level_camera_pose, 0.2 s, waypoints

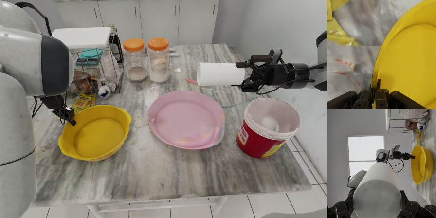R 244 385 539, -100 0 2, 0 100 0, 73. L -430 662 561, 30 94 -13, 88 -33 -34, 4. Camera 717, -1 72 70, 100 1 0
R561596385400500502500600500073 L392665390530594487588467466004

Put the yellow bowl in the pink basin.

R561596385400500502500600500033 L392666391531594487588467466000
